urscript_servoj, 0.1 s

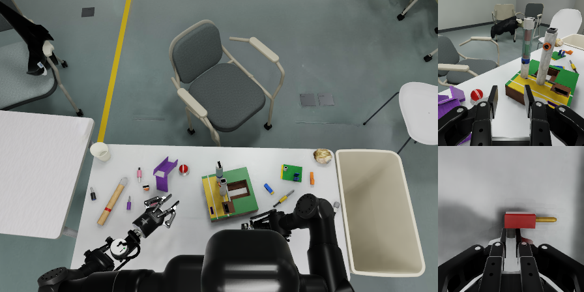R joints 68 1 -34 83 63 -34 0, 187 -65 22, -4 14 -99, 97 24 0, 14. L joints 3 54 -39 -99 -44 -30 3, 308 227 201, 76 -60 -26, -62 -78 0, 38. Camera 28 29 1372, 41 3 -91, 6 -100 0
servoj([1.1905, 0.0195, -0.5882, 1.4444, 1.1052, -0.5895, 0.0002]) # right
rq_move(215) # right
servoj([0.0608, 0.9482, -0.6856, -1.7307, -0.7748, -0.5216, 0.0448]) # left
rq_move(145) # left

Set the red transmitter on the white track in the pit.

rq_move(181) # right
rq_move(144) # left
